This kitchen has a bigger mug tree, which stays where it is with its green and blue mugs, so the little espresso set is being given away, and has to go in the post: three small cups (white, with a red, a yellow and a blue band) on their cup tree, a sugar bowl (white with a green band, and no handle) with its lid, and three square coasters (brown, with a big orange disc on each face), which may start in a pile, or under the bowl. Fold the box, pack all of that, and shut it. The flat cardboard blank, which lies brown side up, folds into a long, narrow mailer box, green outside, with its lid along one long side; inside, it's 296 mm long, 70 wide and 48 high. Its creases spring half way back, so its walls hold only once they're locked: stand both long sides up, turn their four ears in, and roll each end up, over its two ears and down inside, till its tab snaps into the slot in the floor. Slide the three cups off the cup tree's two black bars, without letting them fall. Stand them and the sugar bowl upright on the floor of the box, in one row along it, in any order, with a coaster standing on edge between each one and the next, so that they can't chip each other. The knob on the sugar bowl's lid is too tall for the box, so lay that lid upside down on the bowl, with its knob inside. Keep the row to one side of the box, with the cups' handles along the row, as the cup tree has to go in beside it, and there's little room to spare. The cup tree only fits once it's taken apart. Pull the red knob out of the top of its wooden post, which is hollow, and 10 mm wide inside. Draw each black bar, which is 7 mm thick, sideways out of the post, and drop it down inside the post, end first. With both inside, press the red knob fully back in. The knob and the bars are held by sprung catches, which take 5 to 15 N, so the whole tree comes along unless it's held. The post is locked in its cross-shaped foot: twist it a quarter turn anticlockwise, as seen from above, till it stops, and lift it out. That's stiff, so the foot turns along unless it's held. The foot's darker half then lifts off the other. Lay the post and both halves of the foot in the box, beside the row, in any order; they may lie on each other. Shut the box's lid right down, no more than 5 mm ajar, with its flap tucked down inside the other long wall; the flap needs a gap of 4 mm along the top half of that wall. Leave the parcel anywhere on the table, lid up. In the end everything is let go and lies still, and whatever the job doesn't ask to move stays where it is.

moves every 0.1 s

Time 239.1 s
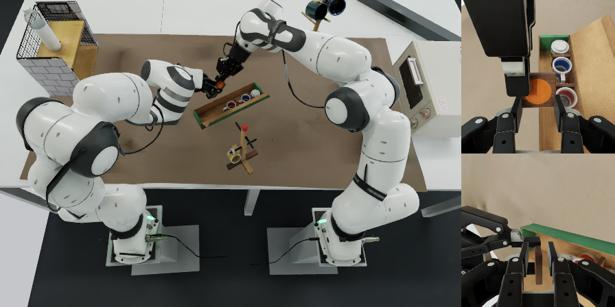C566 R485734437442574466565567537026e586657360 L485739432562571534549500413039e413632320

hold
R501500502
R501500502501501499474
R501500502501501499474
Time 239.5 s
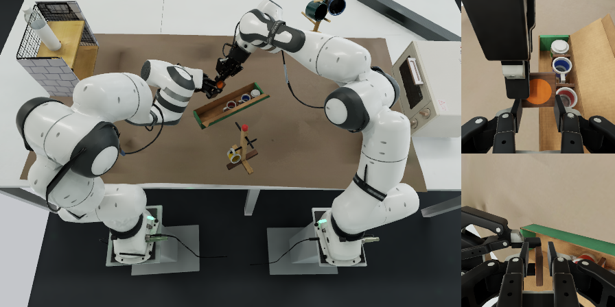C566 R485734437442575467565567537018e586657360 L485739432562571534549500413039e413632320

R501501501501501499475
R501501500501500499490
R500501500501500499492
R500501500500500500492
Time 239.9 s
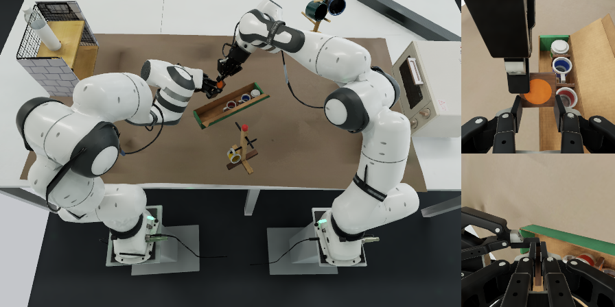C566 R485734437443575468566566537008e586656360 L485739432562571534549500413039e412632320

R500501500500500500492
hold
hold
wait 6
L499499500500500500519
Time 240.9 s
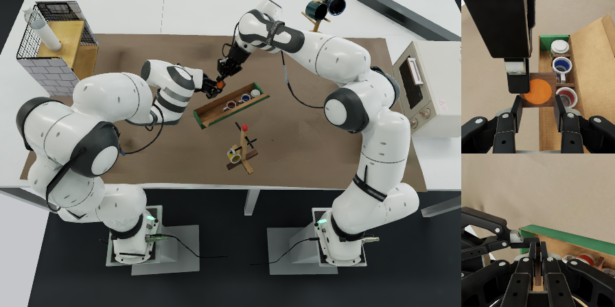C566 R485734437443576468566565537008e585656360 L485739432562571534549500413039e412632320

L499499500500500500519
L499499500500500500519
L500499499500500500511
R497497500
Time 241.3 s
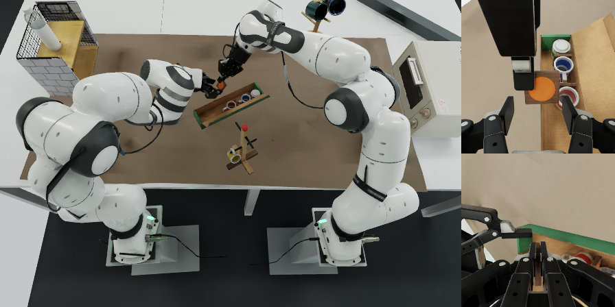C566 R486735437443576468567565536008e585656360 L485739432561571535550500413058e412632320

R497496500 L502499498
R497496500 L502499498
R497496500 L502499498
R497496500 L502499498
R497496500 L501499498
R498497501 L501499499
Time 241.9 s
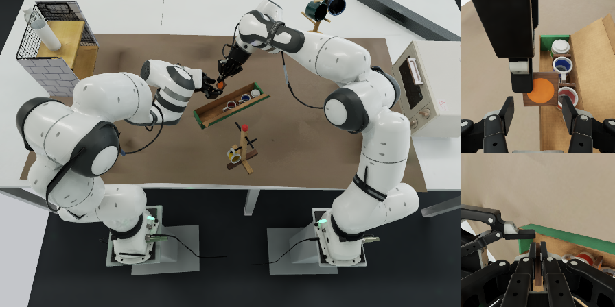C566 R486735437443576468566565537008e585656359 L485739432562571535549500413058e412632320

R498498501
R499499502
L492490494
L484481489
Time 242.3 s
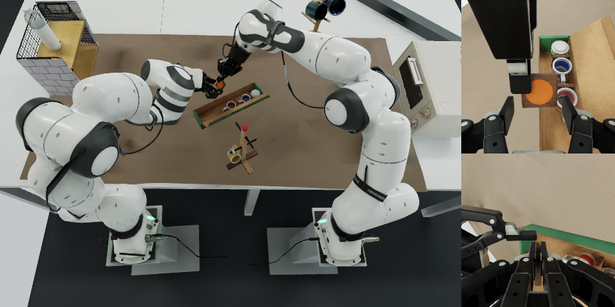C566 R485734437443576468566565537008e585656359 L485739432562571535549500413058e412632319

R504491503 L479478480504501504500
R508483505501500499492 L475479472507502509500
R508469501503500495492 L477485466509502512500
R507459496504500491492 L482490463511503514500
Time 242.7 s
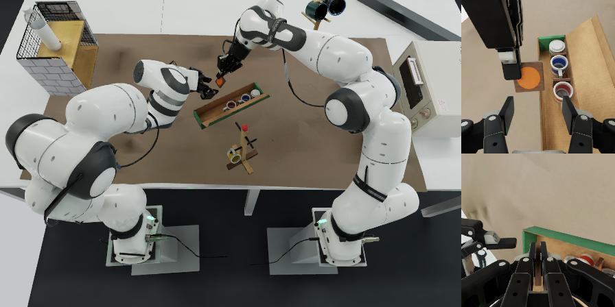C566 R485731438442576469565565538008e586656359 L481732428560571538547507412058e413631308

R507455491505500487492 L486495464511504514500
R506454489505501484492 L486498467512504516494
R505455488506501482492 L486498470513504516494
R506458490506502482492 L486498472513504516495
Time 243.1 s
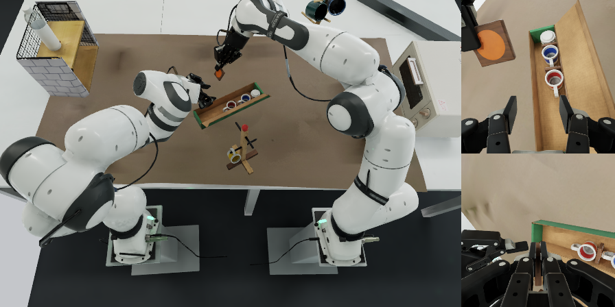C566 R485714435451583474571556543008e584651353 L479729417552573544541524412052e414632292

R504463485507502481492 L486497470514505518500
R503467480508503480492 L485496467515506520500
R503479483506503483492 L486496473512504517500
R504504486506503484492 L487495473512503516500
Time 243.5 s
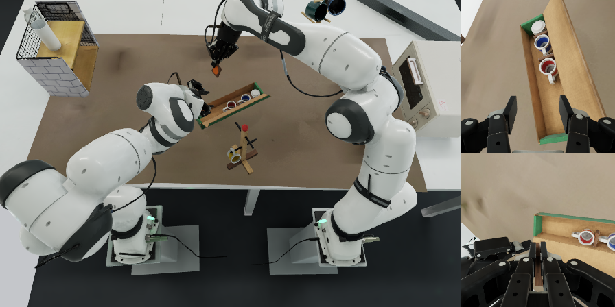C566 R482703429463591480577542547008e581648349 L477728409544575550529541413052e415634280

R507528491507503484492 L488495473511503516500
R510541494506504484492 L490495475511502515500
R509550495507504484492 L491495474511502515494
R509552496508504484492 L491495474511502516494
